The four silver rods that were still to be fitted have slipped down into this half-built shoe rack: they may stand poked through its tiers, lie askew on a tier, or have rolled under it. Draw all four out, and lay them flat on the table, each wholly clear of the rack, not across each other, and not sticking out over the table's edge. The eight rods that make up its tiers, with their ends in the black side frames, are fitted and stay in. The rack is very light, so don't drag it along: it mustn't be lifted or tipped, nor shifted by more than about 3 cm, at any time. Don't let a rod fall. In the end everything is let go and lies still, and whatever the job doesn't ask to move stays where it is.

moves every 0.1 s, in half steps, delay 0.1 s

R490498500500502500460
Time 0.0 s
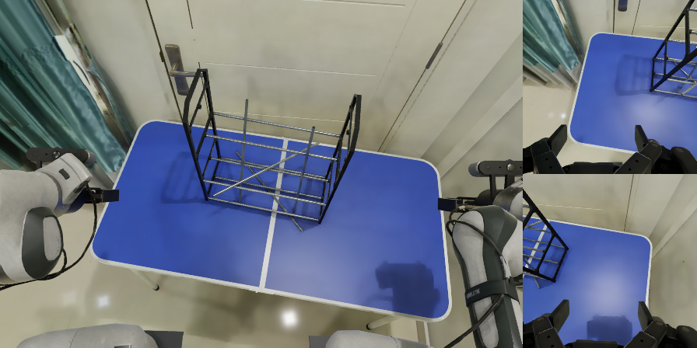C561 R622688338501587549600499499089e567630199 L405691344503589545600499495089e421639195

R482498502500502498460
R458494504497506497460
R435492505497512495464
R417488505499514494474
R410488501499516494484
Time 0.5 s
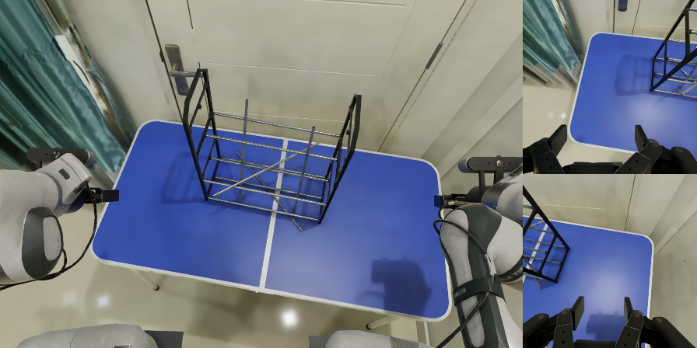C561 R617687340503588547600498498051e566631198 L405691344503589545600499495089e421639195

R409490497499518494494
R410490495499518494500
R410492493499520494500
R410492493499520494500
R410494495501520494500
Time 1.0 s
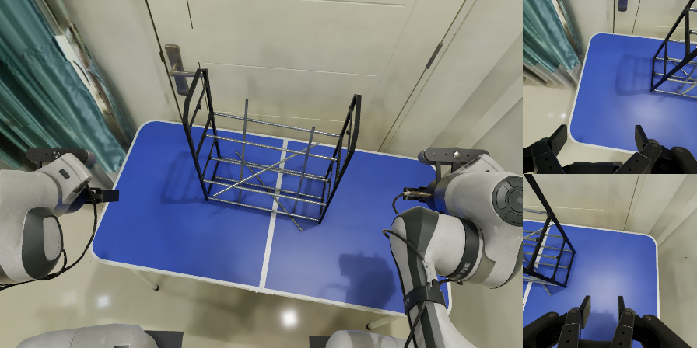C561 R599685342512588546599492489040e560634196 L405691344503589545600499495089e421639195

R411494497501518496500
R411496497501518496500
R411498497503518495500
R407500499505518497500
R405500500507516496500
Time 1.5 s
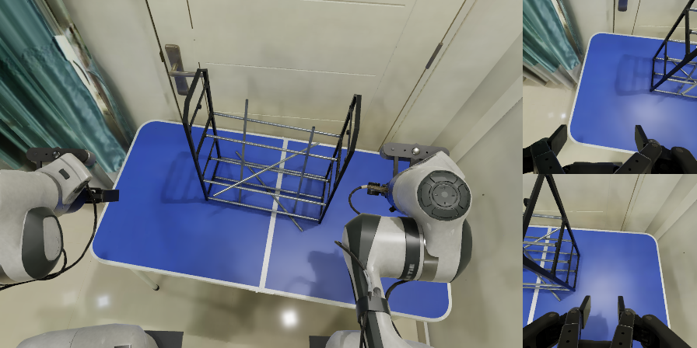C561 R582684343521587545597487479040e554636194 L405691344503589545600499495089e421639195

R404504502509516496500
R406504502511516495500
R407506506513516495500
R408508512517514494500
R408508520521514495500
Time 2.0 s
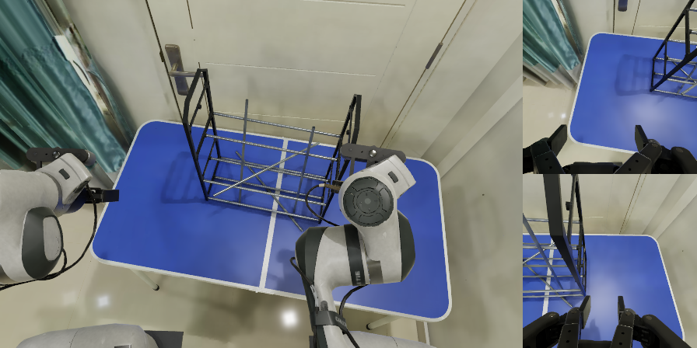C561 R564685345530583548594484470040e550639193 L405691344503589545600499495089e421639195

R409510526523512494500
R413514533526512496500
R419518540528512495500
R428522552530512495500
R437526562532510495500
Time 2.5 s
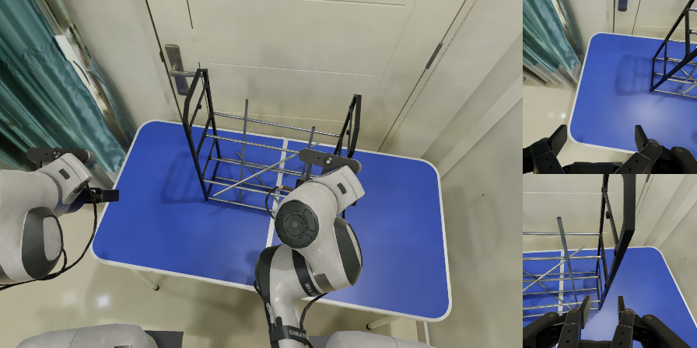C561 R547687349537573558591484462040e544641193 L405691344503589545600499495089e421639195

R450530576534508494500
R460530583534508494500
R473530587534506494500
R483526582530504495500
R488520569526504496500
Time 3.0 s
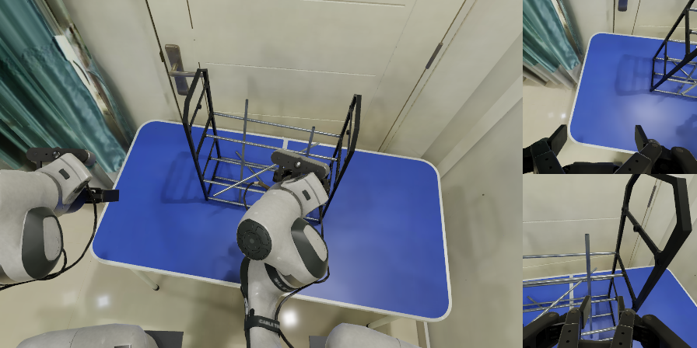C561 R537692362541557571589489457040e529643199 L405691344503589545600499495089e421639195

R492514560522502497500
R492510551518502498500
R494504545516502496500
R495500540516502496500
R494496536514502497500
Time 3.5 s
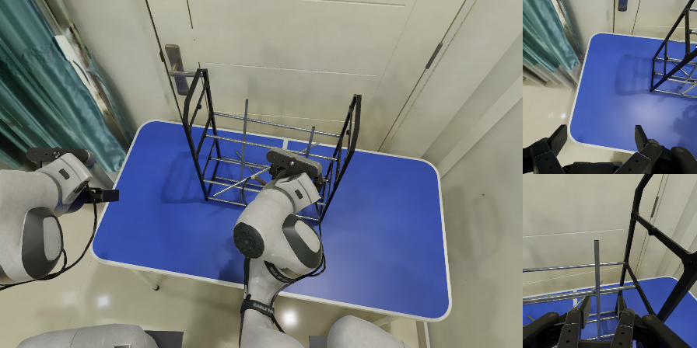C561 R536697371542548577589493455040e518646207 L405691344503589545600499495089e421639195

R495494532511502495500
R497492530511502495500
R497492530511502495500
R497494530513502495500
R498494525511502495500
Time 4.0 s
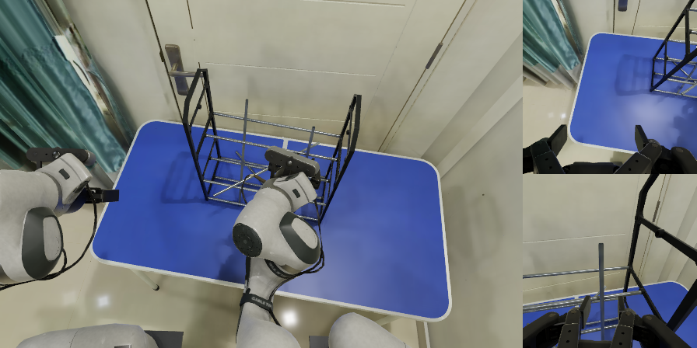C561 R535697375542544579589494455040e513649210 L405691344503589545600499495089e421639195

R499492521507502496500
R498490517505502497500
R497488515
R495490514
R497490513
R497492513
R499492513
R499492513
R499492513
R499492513
R499492513
R499492513
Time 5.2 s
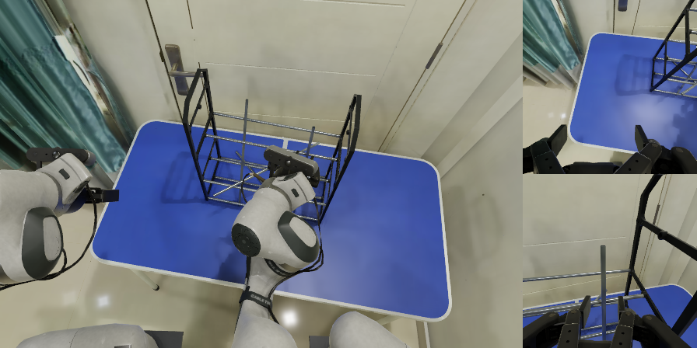C561 R535697376543542580589495455040e511650211 L405691344503589545600499495089e421639195

R498494509
R499496504
hold
hold
hold
